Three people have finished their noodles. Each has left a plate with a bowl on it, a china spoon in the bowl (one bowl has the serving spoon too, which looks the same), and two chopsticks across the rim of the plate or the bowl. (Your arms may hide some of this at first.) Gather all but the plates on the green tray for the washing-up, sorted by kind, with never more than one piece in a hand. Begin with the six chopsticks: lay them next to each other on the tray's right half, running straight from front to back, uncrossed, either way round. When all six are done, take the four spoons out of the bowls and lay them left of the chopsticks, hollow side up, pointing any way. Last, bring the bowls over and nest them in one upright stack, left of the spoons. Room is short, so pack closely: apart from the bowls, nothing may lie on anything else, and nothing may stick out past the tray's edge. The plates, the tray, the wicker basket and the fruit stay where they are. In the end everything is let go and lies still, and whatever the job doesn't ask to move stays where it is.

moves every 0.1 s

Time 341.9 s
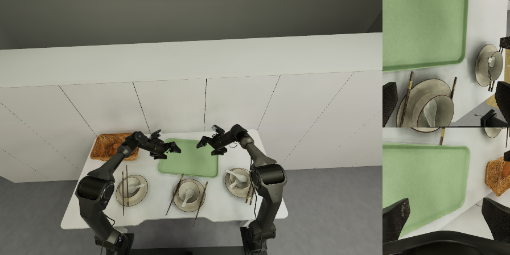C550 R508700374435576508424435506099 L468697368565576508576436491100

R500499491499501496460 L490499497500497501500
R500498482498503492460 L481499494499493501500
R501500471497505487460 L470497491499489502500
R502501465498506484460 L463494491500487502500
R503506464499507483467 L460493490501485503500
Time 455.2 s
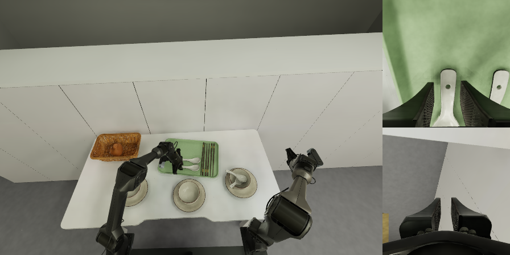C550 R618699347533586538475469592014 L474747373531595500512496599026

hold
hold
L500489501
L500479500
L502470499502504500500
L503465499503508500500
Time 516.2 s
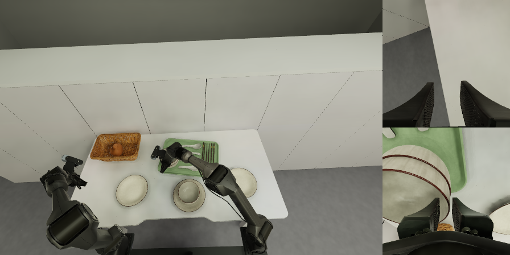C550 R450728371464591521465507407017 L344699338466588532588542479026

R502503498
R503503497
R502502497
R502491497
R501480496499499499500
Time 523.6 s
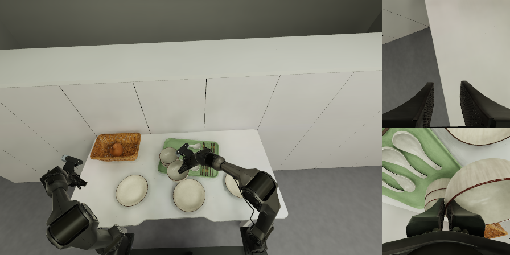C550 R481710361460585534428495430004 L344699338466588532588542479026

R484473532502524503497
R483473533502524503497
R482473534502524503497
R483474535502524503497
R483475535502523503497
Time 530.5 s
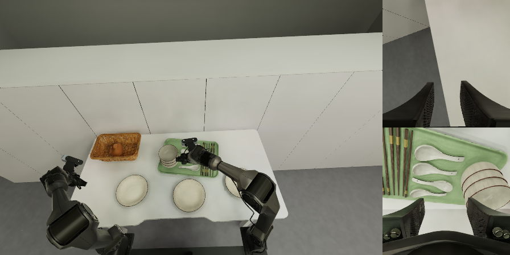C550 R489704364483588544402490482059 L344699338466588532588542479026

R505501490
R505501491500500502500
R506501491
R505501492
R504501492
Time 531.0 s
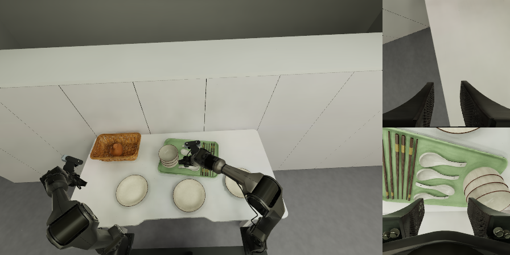C550 R492705360482588544402489482059 L344699338466588532588542479026

R504501492500499501500
R504501493
R503500494
R501500496
R499499498
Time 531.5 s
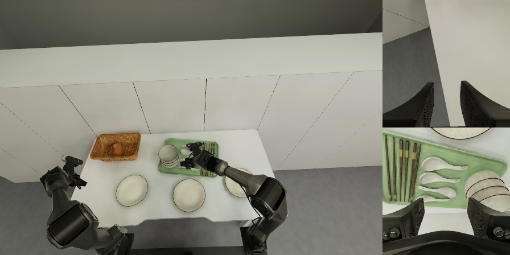C550 R494705358482588543402488482059 L344699338466588532588542479026

hold
hold
hold
hold
hold
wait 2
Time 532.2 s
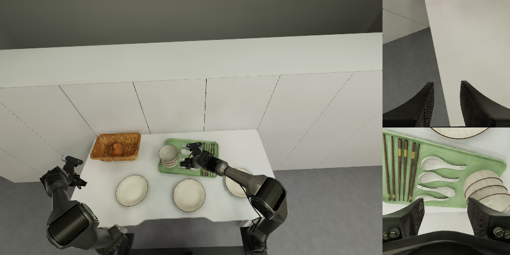C550 R494705358481588544402488482059 L344699338466588532588542479026

hold
hold
hold
hold
hold
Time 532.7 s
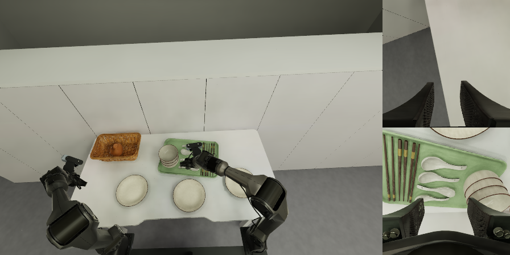C550 R494705358481588544402488482059 L344699338466588532588542479026

hold
hold
hold
hold
hold
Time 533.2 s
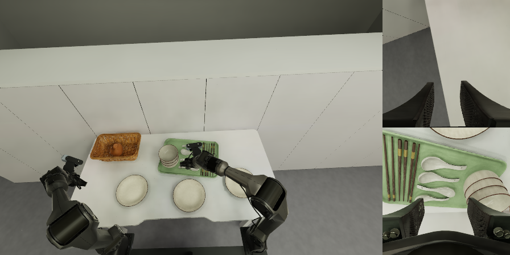C550 R493705358481588544402488482059 L344699338466588532588542479026

done
